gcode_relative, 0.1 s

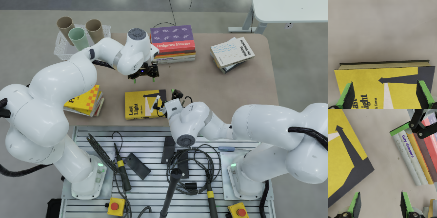R 306 -16 112, 81 17 -56, 57 -40 71, 60. L 397 116 113, 0 0 -100, 8 -100 0, 87. Camera -215 16 1171, 40 0 -92, 0 -100 0

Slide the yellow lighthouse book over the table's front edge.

T1 G91 G1 X-9.9 Y2.6 Z0.2 A-1.1 B-2.5 C1.5 S60.3
T2 G91 G1 X1.0 Y0.1 Z-12.5 A0.0 B0.0 C0.0 S87.6
